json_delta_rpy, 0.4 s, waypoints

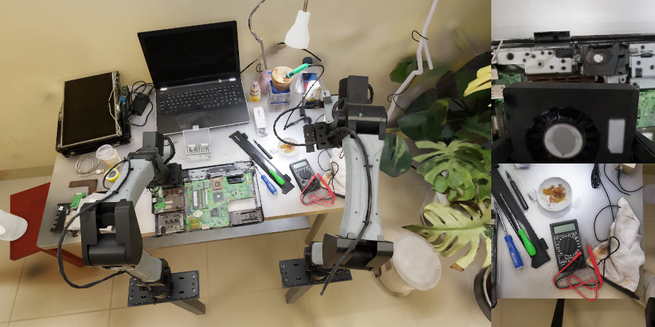R 273 -269 318, 46 0 -89, 3 -100 1, 98. L 327 204 88, 29 -3 -96, 0 -100 3, 69. Camera -165 -22 972, 51 -3 -86, -11 -99 -2

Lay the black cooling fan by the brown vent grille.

{"right": {"position": {"x": 0.1, "y": 0.0, "z": 0.2}, "rotation": {"roll": 0.0, "pitch": -0.1, "yaw": 0.0}}, "left": {"position": {"x": -14.5, "y": -0.1, "z": -35.7}, "rotation": {"roll": 1.1, "pitch": 3.6, "yaw": 1.4}, "grip": 0.28}}
